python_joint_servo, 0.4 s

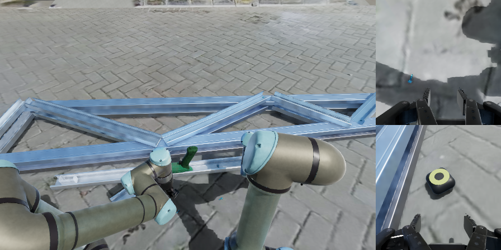R joints 75 -69 128 -174 -119 -118, 527 -440 68, 23 -56 -79, -97 -17 -16, 73. L joints 39 -95 136 -131 -90 -13, 327 112 78, 0 1 -100, 60 80 1, 47. Camera -112 15 985, 71 -1 -71, -3 -100 -1
right.servo_j([1.314, -1.200, 2.227, -3.042, -2.074, -2.054])
right.gripper.move(0.073)
left.servo_j([0.680, -1.665, 2.372, -2.283, -1.577, -0.232])
left.gripper.move(0.047)

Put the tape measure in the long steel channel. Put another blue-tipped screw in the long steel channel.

right.servo_j([1.151, -1.128, 2.309, -3.435, -1.941, -2.637])
right.gripper.move(0.083)
left.servo_j([0.524, -1.679, 2.405, -2.310, -1.582, -0.202])
left.gripper.move(0.053)
